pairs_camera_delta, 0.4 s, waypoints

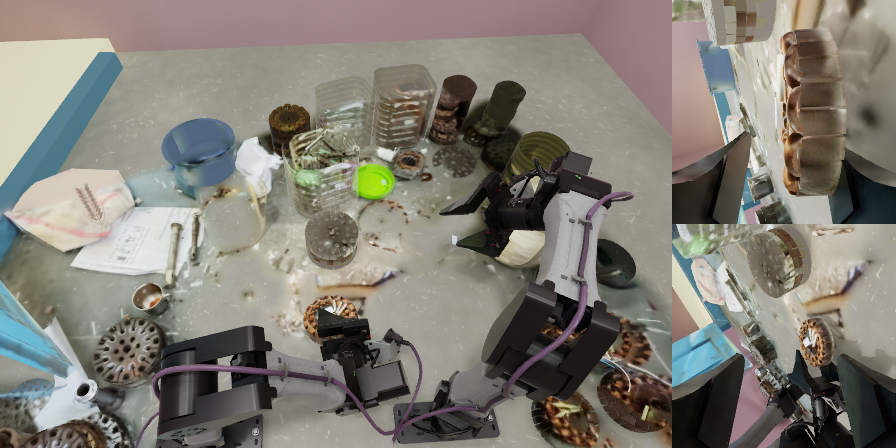R 237 3 731, -56 -2 83, 52 78 36, 75. L -19 215 798, -7 -51 86, 15 85 51, 57. Camera 837, 0 -57 -82

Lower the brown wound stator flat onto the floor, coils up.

R: position x=+0 y=+0 z=+0 grip=-1 | L: position x=-8 y=+16 z=+5 rotation rx=-8.2 ry=-4.9 rz=+5.5 grip=+8
